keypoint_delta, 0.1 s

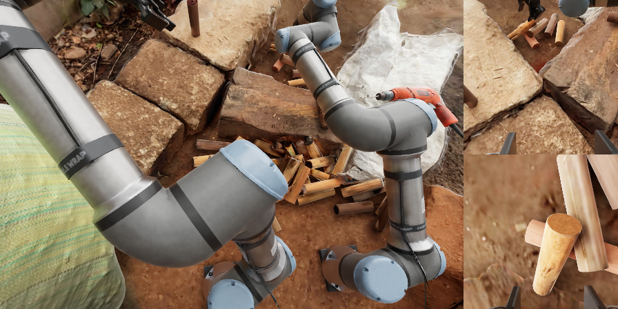R 332 850 812, -5 95 31, -36 27 -89, 57. L -127 469 498, 51 82 26, 45 0 -89, 67. Camera 924, 7 95 30, 100 -7 0

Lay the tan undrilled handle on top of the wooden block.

R491516508513497505493500505 L500500500498500504502500496
